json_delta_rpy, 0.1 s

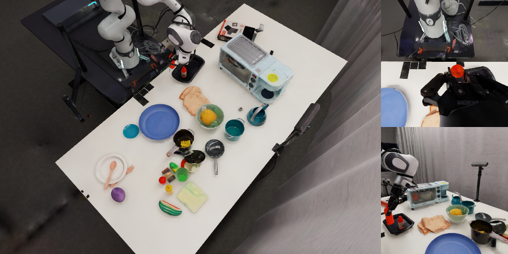R 317 120 166, -55 -3 -83, -2 100 -2, 34. Camera 1142 -617 1380, -30 34 -89, 74 67 0

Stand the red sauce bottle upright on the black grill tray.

{"arm": {"position": {"x": 4.1, "y": 25.1, "z": -3.5}, "rotation": {"roll": 0.0, "pitch": 0.2, "yaw": 0.1}, "grip": 0.00}}
